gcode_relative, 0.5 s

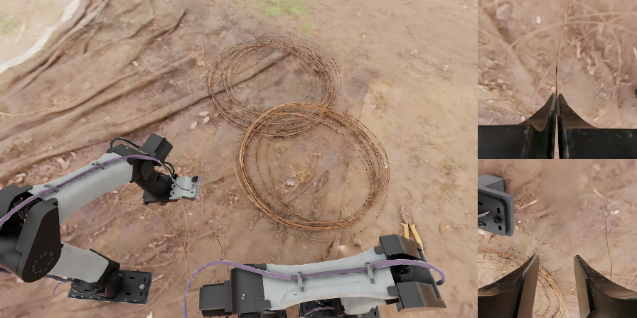R -30 -105 420, -19 -26 -95, -20 96 -22, 40. L 230 205 385, 2 -30 -95, -100 -3 -1, 2. Camera -102 -26 1157, 55 2 -84, 7 -100 3

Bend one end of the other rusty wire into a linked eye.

T1 G91 G1 X-15.1 Y25.9 Z-5.5 A8.2 B-10.4 C12.6 S39.7
T2 G91 G1 X0.0 Y0.0 Z0.0 A0.0 B0.0 C0.0 S0.0
